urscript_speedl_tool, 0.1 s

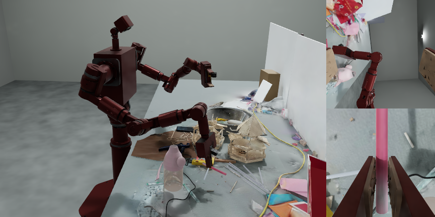R 222 760 1295, 17 98 -10, -49 0 -87, 10. L 272 437 1686, 16 3 -99, -10 -99 -4, 74. Base. Head 1 55. Camera 868, 0 34 94, 100 0 0

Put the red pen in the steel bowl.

speedl(in_tool([-0.002, 0.001, 0.003, 0.00, 0.00, 0.00]), a=5) # right
rq_move(255) # right
speedl(in_tool([0.000, 0.000, 0.000, 0.00, 0.00, 0.00]), a=5) # left
rq_move(0) # left
set_base([0.000, 0.000, 0.00])
set_head([0.00, 0.00])
